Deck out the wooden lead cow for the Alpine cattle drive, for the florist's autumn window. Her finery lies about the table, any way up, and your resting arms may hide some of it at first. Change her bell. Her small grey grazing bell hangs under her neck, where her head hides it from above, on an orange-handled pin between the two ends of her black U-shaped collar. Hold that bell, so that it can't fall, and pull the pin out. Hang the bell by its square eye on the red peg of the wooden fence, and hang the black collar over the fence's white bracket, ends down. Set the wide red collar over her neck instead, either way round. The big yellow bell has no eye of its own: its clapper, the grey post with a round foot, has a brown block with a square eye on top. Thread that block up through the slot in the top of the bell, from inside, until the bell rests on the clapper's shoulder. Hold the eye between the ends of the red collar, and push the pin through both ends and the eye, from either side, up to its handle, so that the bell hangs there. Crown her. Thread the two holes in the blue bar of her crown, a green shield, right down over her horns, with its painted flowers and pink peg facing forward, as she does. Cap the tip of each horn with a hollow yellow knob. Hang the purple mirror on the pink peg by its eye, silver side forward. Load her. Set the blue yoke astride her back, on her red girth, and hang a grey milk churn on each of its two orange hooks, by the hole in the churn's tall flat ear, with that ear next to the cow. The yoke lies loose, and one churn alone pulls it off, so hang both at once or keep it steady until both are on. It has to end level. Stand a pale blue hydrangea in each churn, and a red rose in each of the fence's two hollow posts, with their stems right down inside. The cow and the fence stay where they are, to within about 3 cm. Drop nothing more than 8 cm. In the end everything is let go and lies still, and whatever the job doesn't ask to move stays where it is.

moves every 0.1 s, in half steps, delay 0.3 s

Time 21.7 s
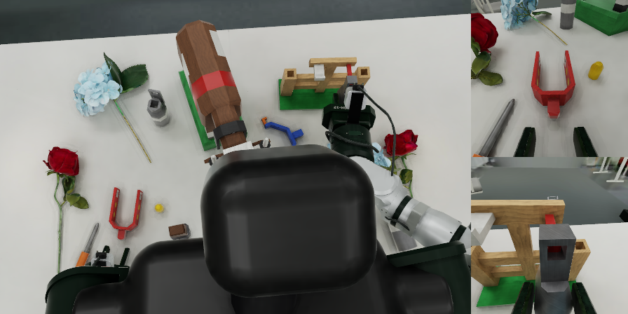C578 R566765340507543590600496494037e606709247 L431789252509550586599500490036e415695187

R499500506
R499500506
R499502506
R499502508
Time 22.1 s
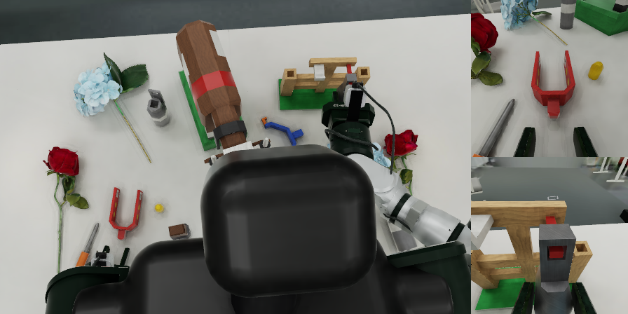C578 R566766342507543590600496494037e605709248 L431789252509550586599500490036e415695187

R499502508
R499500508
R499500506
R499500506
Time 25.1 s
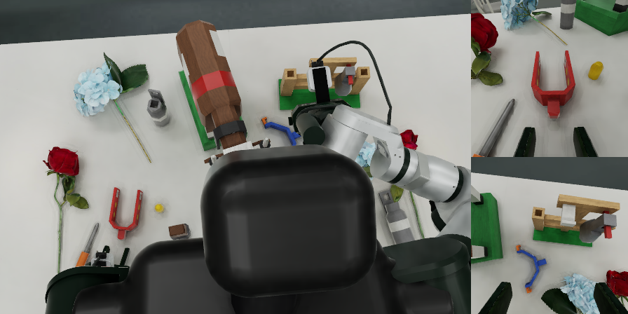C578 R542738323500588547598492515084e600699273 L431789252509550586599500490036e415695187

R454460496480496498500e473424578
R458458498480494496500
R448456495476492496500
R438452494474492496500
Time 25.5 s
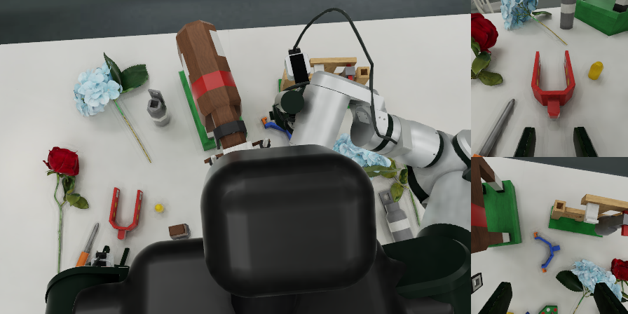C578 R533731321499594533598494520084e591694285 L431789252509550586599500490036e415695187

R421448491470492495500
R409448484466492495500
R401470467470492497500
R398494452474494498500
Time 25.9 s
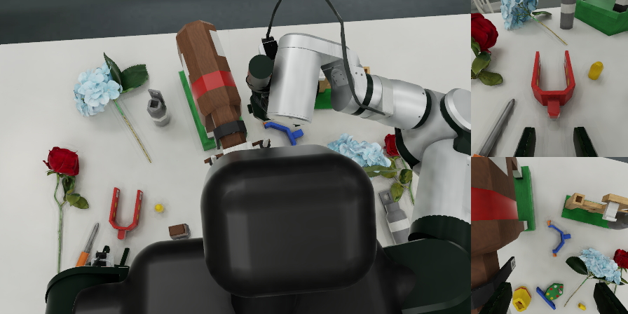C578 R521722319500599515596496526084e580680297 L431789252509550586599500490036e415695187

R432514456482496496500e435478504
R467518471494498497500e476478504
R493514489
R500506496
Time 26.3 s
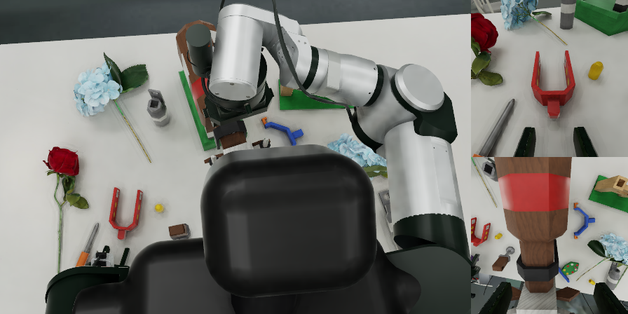C578 R502717312502600494595500532084e562671302 L431789252509550586599500490036e415695187

hold
hold
R500514498
R500526496498502498500
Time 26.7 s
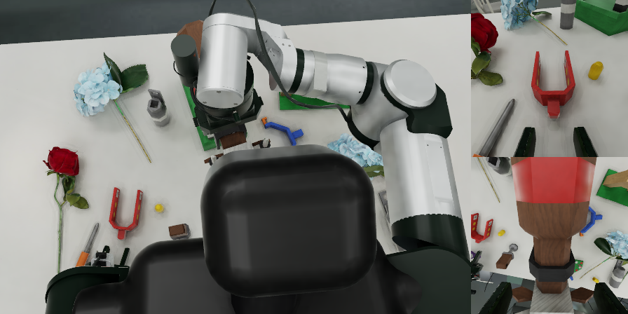C578 R499719309503600493595500532084e559669302 L431789252509550586599500490036e415695187

R503542494
R503552494e508494503
R505548494e510486505
R510536501
R504522500
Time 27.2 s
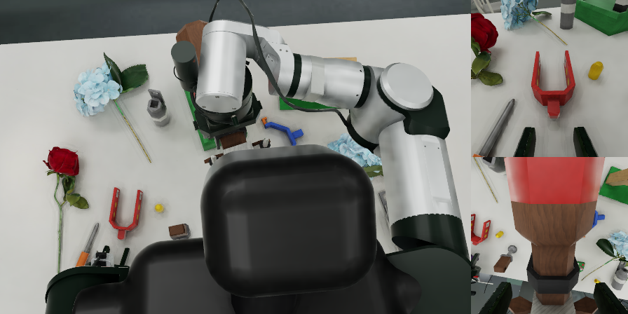C578 R499725308503600493595500532084e559671302 L431789252509550586599500490036e415695187

R504514500
R502506500e500486504
R502504498e500484504
R504500502
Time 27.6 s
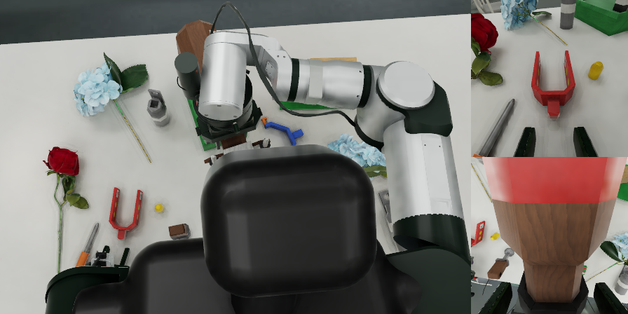C578 R499731308503600493595499532084e560670302 L431789252509550586599500490036e415695187

hold
hold
R500500500498502500460
R500500500498502500460
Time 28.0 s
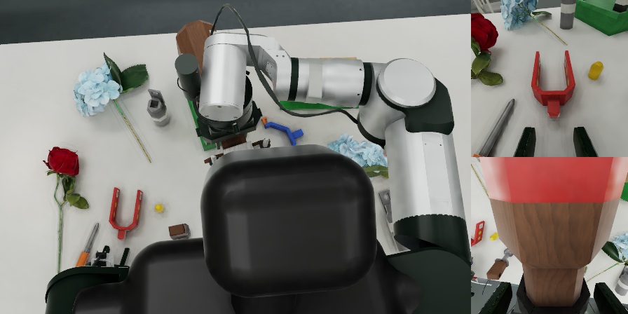C578 R499732308503600493595499532084e560668302 L431789252509550586599500490036e415695187

R500500502500500500460
R500500500500500500460
R500500500500500500460
R500500500500500500460
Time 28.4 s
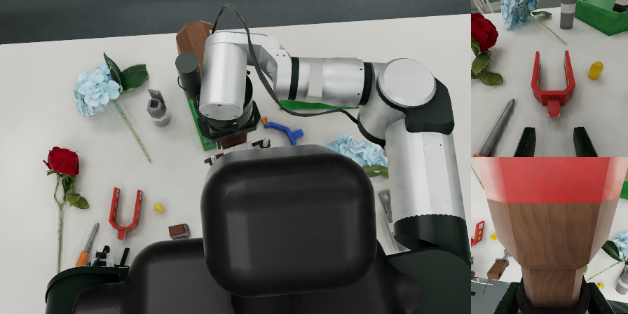C578 R500732308503600492595499531063e560668302 L431789252509550586599500490036e415695187

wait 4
R500492500
R500484500
R500470500
R500460500
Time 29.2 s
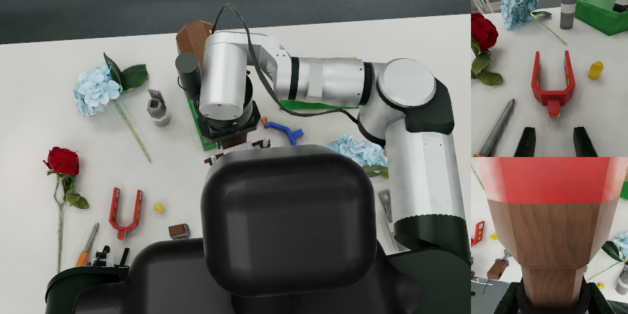C578 R500732308504600492595499531063e560668303 L431789252509550586599500490036e415695187

R500438502e501446508
R500422502e501430508
R503402508
R505392507
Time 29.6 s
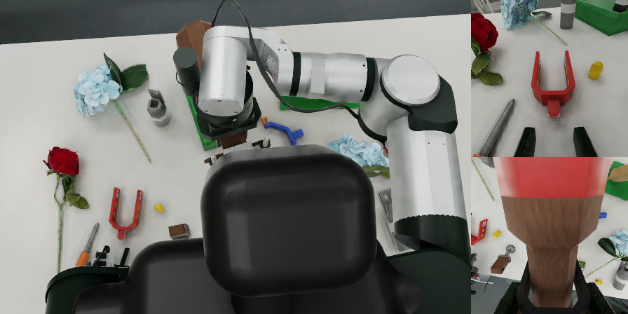C578 R500725308504600491595499531063e560664303 L431789252509550586599500490036e415695187

R533420535502504500490
R563458560500506502490e553452497
R589504562500516500490e577472495
R597532555502522498490
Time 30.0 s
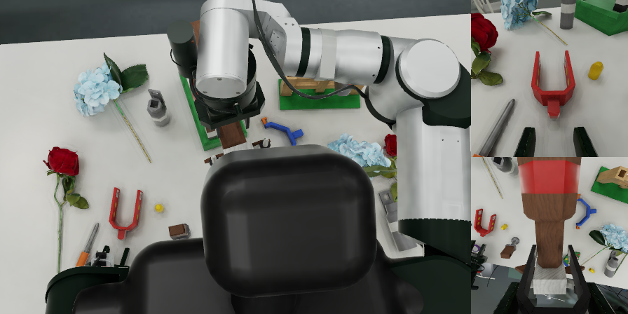C578 R501706309504600492595499532064e562652304 L431789252509550586599500490036e415695187

R595566537500522498490
R588582528500520500490
R582594524498518500490
R576596523498516500490
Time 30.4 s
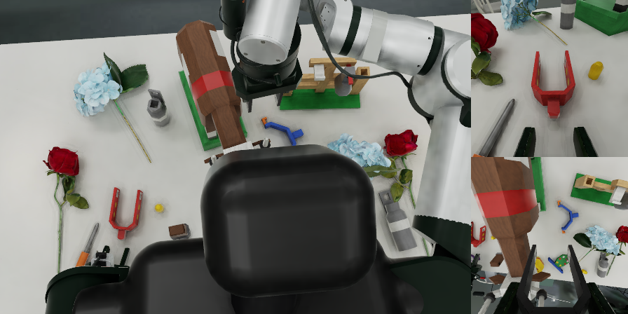C578 R518708321502600492598499521064e575648303 L431789252509550586599500490036e415695187

R570600524498514500490
R568602526500512500490
R565602532500510498490
R563602536498508498490
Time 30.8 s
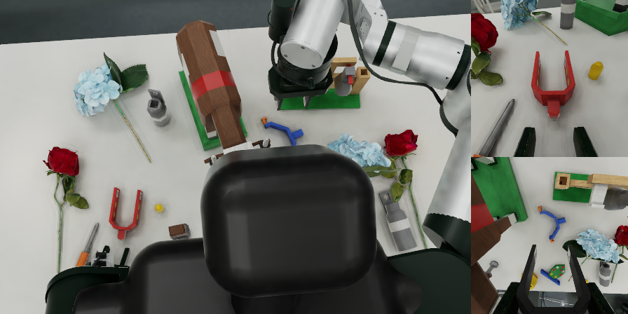C578 R533726326501600492600500509064e587656300 L431789252509550586599500490036e415695187

R548586541498506500490
R538570542
R519536534
R506512521
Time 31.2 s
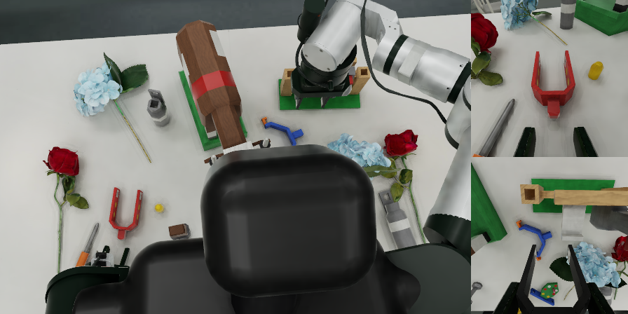C578 R546746334501600492600500504064e591665298 L431789252509550586599500490036e415695187

R499500510
hold
hold
hold
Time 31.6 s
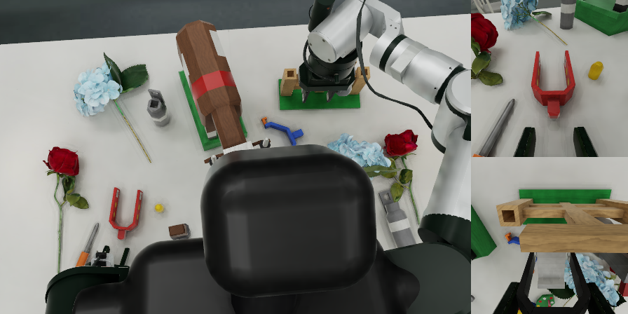C578 R549753340501600492600499503064e587669298 L431789252509550586599500490036e415695187

R498500502
R496500504
R497500512
R498500520
R499500528
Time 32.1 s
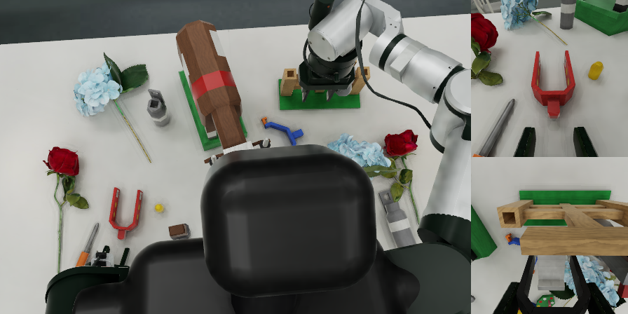C578 R549753340501600492600500503064e587669299 L431789252509550586599500490036e415695187

R497500534
R497502534
R497506530
R501514516
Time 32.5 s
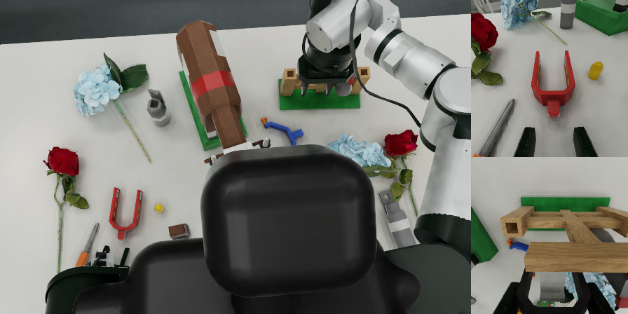C578 R549753345501600492600500503064e583670300 L431789252509550586599500490036e415695187

R500520504
R500518500
R500512498
R502504500
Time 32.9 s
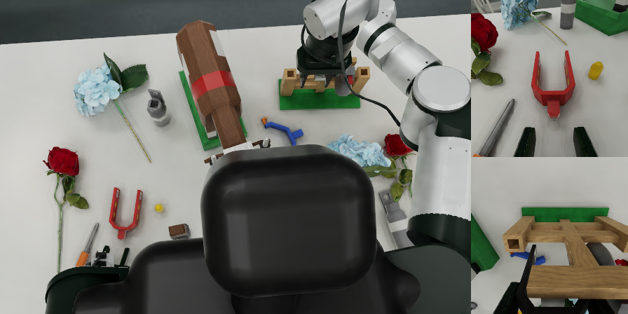C578 R549755349500600492600500503064e576672301 L431789252509550586599500490036e415695187

hold
hold
hold
R500502498500500500514 L501506512
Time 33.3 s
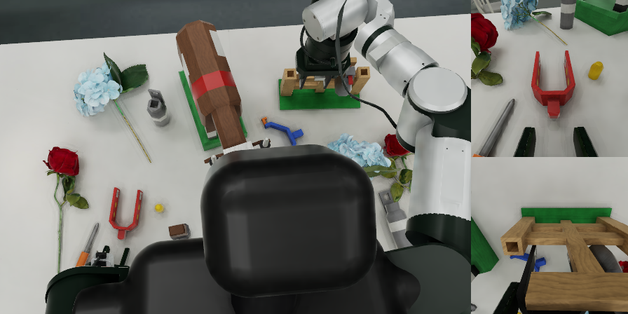C578 R549756349500600492600500502064e575673301 L431789252509550586599500490036e415695187

R502502498500500500514 L502512522
R502502500500500500512 L503520538
L504526545
L504522543
L503518534
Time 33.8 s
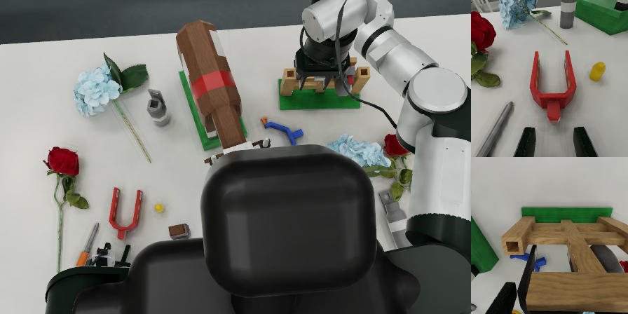C578 R549756349500600492600500503076e575673301 L432791255509550586599500489036e416698189

L502512520
L501506512
L500502504
hold
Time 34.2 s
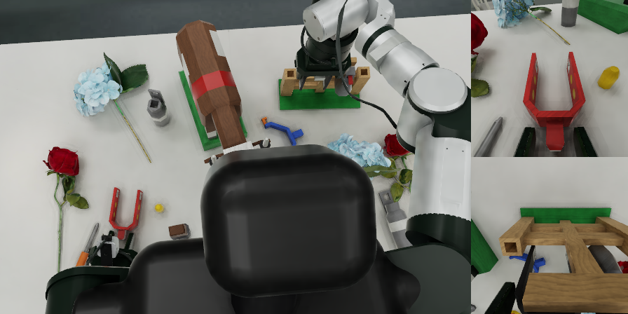C578 R549756349500600492600500502076e575673301 L432794261509550586599501489036e417701192

hold
hold
L502500502500500498464
L502500502500500498464
L500500502502500500478
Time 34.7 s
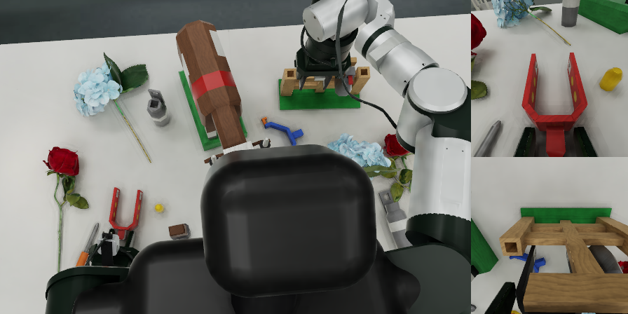C578 R549756349500600492600500502076e575673301 L432795262509550586599501490036e417702193

L500500500500500500486
L502500500500500500486
L502500500500500500486
hold
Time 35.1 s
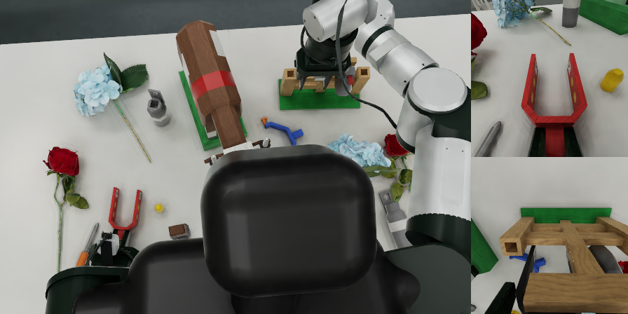C578 R549756349500600492600500503076e575673301 L432795263509550586599500490016e417702193

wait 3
R500492500 L500492500
R500484502 L500484500
R502468504 L482462518509486495490
R501458506 L465446535515470491490
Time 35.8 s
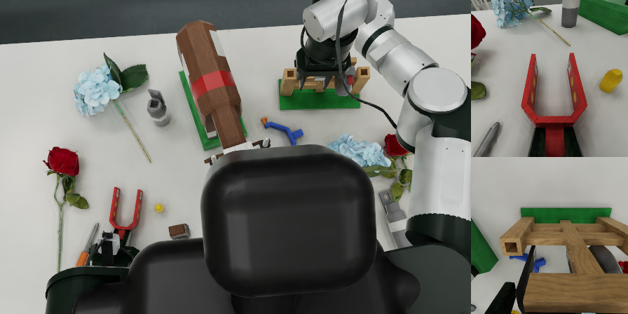C578 R549756349500600492600500503076e575673301 L433795263509550586599500490016e417702193

R504454496 L446432559519452488490
R509454485 L437428573520438484490
R519460470502496504500 L441428571512442483490
R524468460503492506500 L452432560502450482490e549508472
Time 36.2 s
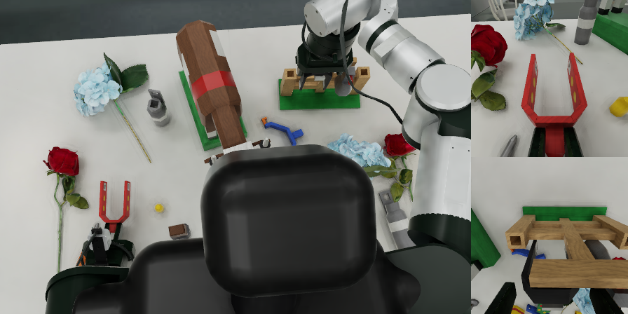C578 R549750349500600492600500503076e580669300 L426785269494542590599495509016e420701188

R531478449503490508500 L466444543497464486490e534506483
R531480443505488511500 L483456535497476490490
R538484435507482515500 L485464527495482491490
R541486429507478517500 L485462529495482489490
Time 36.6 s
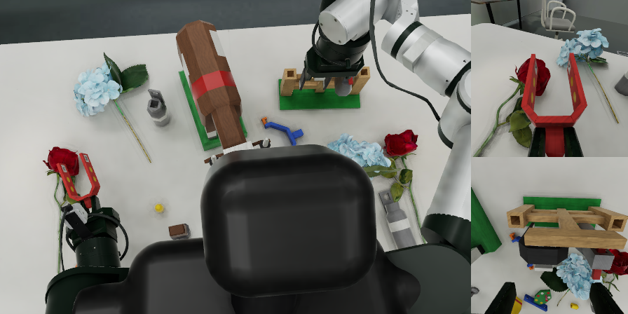C578 R552744343498600493600503506076e591664297 L417773280468541585590486541016e428702183

R546494416508472521500 L487454535491480489490
R549498408512468527500 L488446541487480489490
R553506406511466529500e586466399 L494436546481482484490
R550510410513464529500e567464404 L495430550475482484490
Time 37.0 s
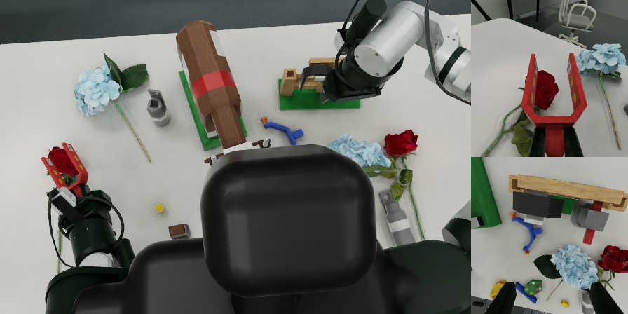C578 R559741329487599497597514522076e609659287 L413766285458549577582483555016e429703184

R541512421512470525500 L501422552473486484490
R536512433508474521500 L505422551471490483490
R529512446506476519500 L508420549471494483490
R526512452507480517500 L512418549471496483490e482518631
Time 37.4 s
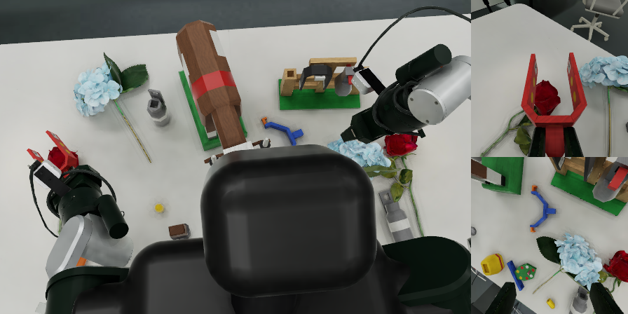C578 R568742311466594500582530548076e625653269 L410755292454566559570487570016e419705197

R519510468505488512500 L512430541475500486490e489508616
R514506481501494506500 L515444534481502488490
R507502495 L512454523483502490490
R504500500 L512456523483502490490
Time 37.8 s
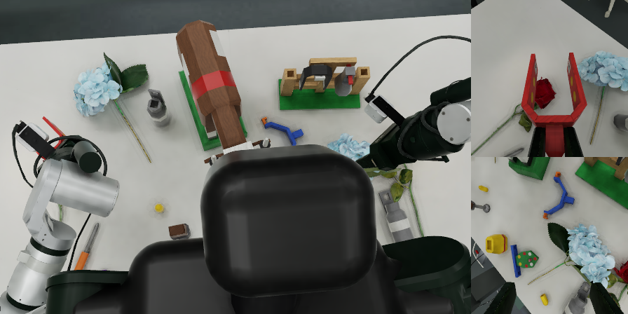C578 R573745299452588498567538564076e629648261 L413740300462585537566497575016e410705222

L508450521476506494490e418370587
L520444522475506490490
R502498502 L522442524477508490490
R502498502 L526448522479508488490
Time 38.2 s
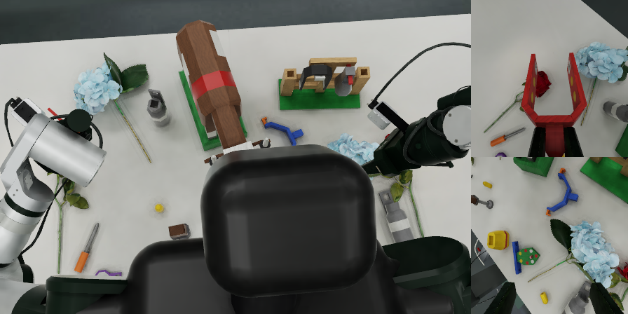C578 R574745298451587497565539565076e629647260 L416733304469592525566502575016e401695237

L526450518479508488490e497424558
L529450517479508488490e503426555
L533448517479508488490
L539448518479510486490
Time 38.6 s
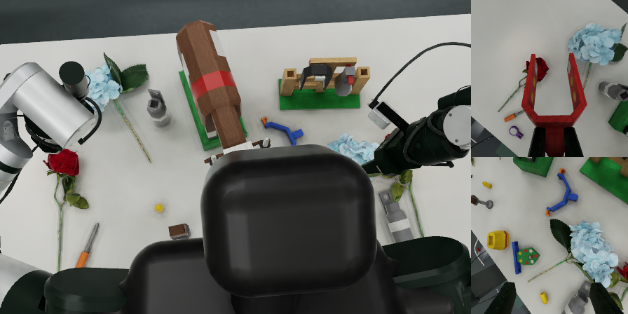C578 R574745298451587497566538565076e629647260 L421723307478597510571509570016e396677252

L547448516479512484490
L551446515479512484490
L559444513478514482490
L569444512478516482490
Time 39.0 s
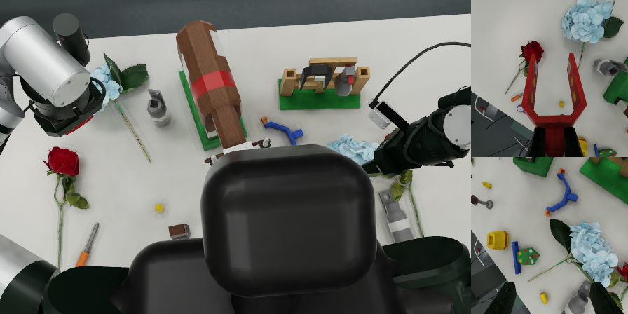C578 R574745298451587498566538565076e629647260 L429713309489599494577512563016e399664263

L585444510478518480490
L598444507476518480490
L610450504478518480490
L618456501482518480490
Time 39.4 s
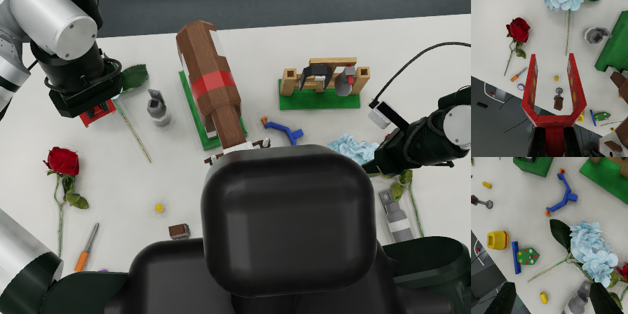C578 R574745298451587498566538565076e629647260 L442703311501597477585511552016e407653274

L623468493486516483490
L625478489487514485490
L626492485489510487490e579490533
L626500485493508489490e582486528
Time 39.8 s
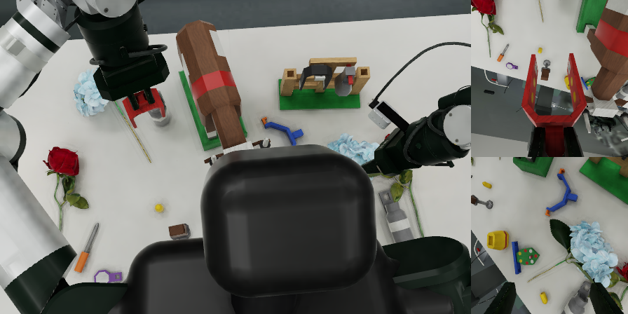C578 R574745298451587498566538565076e629647260 L468693311512591460592505539016e423646285

L606514488496506496490
L590526486
L547526492
L514518497
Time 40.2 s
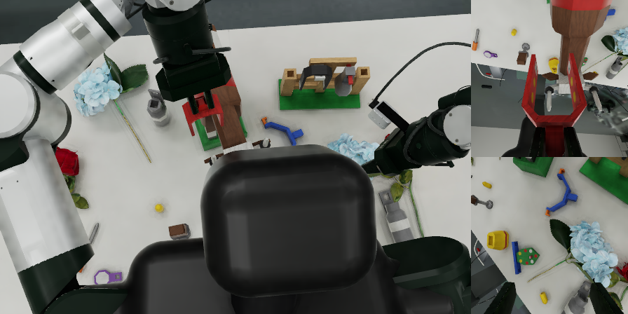C578 R574745298451587498566538565076e629647260 L490693309516588454594500533016e436645291

L500510502e498486498
L500504500e500484498
hold
hold
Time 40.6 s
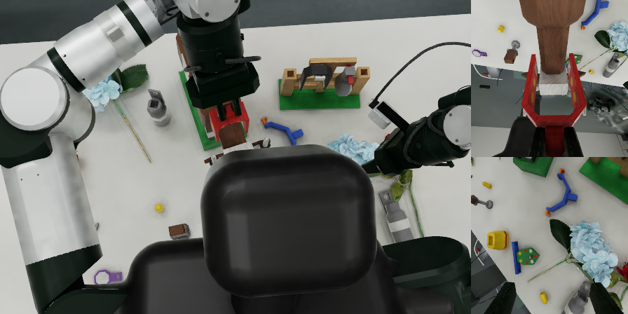C578 R574745298451587498566538565076e629647260 L499697307516587454595500532016e443647293

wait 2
L500502500
L502504500498500498490
L502514500
L502522500
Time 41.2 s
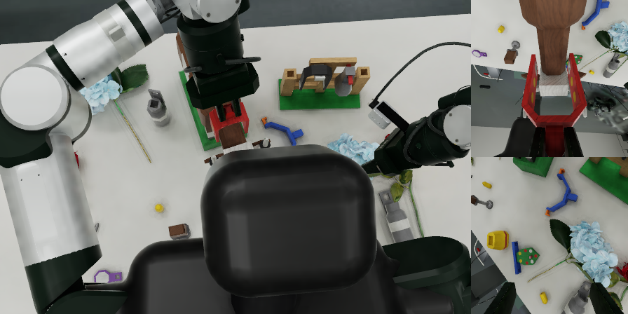C578 R574745298451587498566538565076e629647260 L499697307516587454595500532016e443645293

L500536498e500502500
L500544498e500504500
L496546500
L498548500
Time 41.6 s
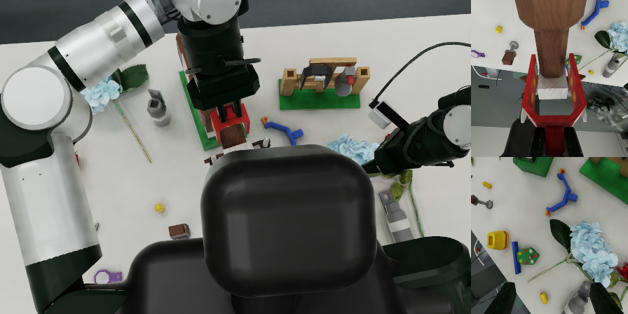C578 R574745298451587498566538565076e629647260 L499701307517587453595499532016e443647293

L498552498
L500550498
L500548498
L500548498
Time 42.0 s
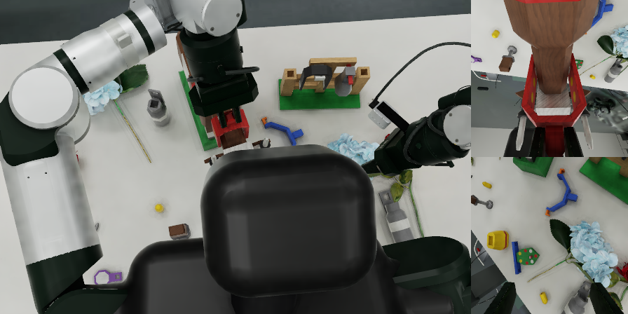C578 R574745298451587498566538565076e629647260 L499711307517587453595499532016e443650293

L500542498
L500534498
L500520500
L498512500
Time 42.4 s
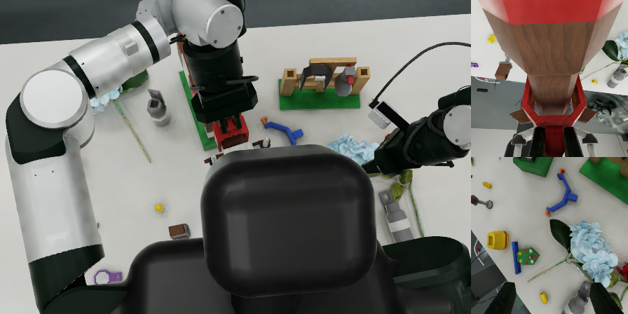C578 R574745298451587498566538565076e629647260 L499719307517587453595499532016e444654293

L500506500
L500504500
hold
hold
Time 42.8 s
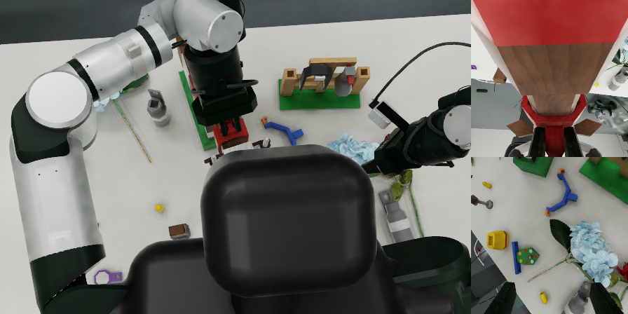C578 R574745298451587498566538565076e629647260 L499722307517587453595499532016e444656293

hold
L500500500500500500540
L500500500500500500540
L500500500500500500540
L500500500500500500539
L500492504500500500525
L497484508500500500512
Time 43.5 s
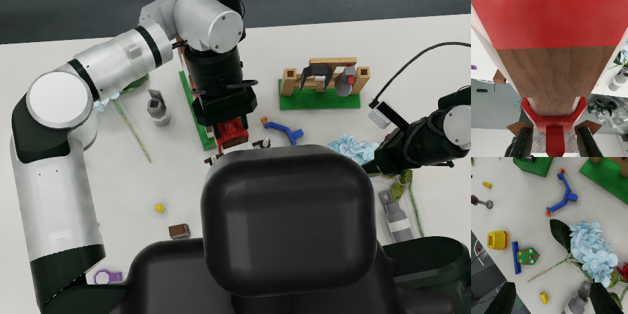C578 R574745298451587498566538565076e629647260 L499722307517587453595499532050e444656293

L496468518
L494454524
L484464521514498501500
L475478514526498502500
